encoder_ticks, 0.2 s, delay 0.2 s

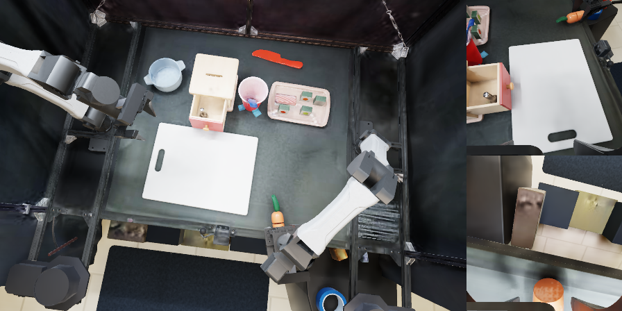R joints 52 132 107 -66 0 -50, -300 -183 24, 2 -2 -100, -20 98 -3, 64. L joints -16 52 58 -52 -2 -2, -57 238 210, -15 -68 -72, -98 21 0, 74. Camera -294 -23 954, 23 1 -97, 9 -100 1
2644,3549,3262,1292,2046,1479,64,1867,2636,2709,1454,2024,2022,74

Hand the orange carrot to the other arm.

2640,3549,3264,1296,2047,1480,64,1867,2636,2709,1454,2024,2022,74
